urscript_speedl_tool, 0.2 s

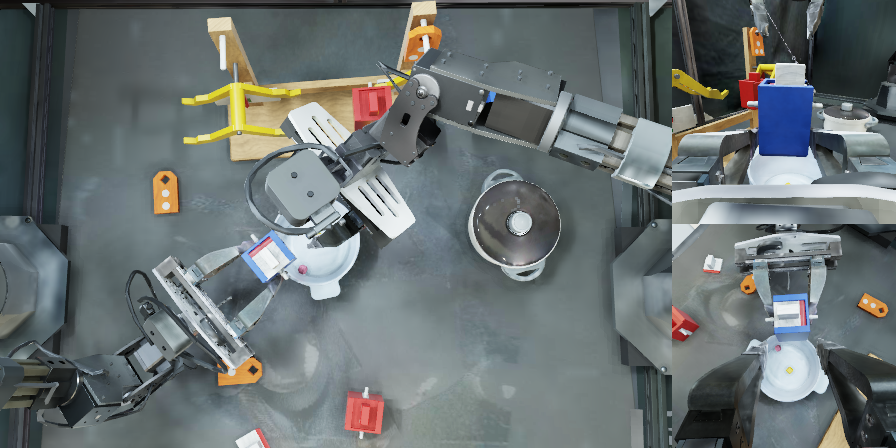R -44 633 73, -54 71 -45, -63 1 78, 39. L -93 731 39, 77 -1 64, 64 1 -77, 40. Camera 857, -1 99 12, 100 1 0

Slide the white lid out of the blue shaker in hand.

speedl(in_tool([0.000, -0.004, 0.002, 0.00, 0.00, 0.00]), a=5) # right
rq_move(89) # right
speedl(in_tool([-0.002, 0.000, 0.001, 0.00, 0.00, 0.00]), a=5) # left
rq_move(255) # left
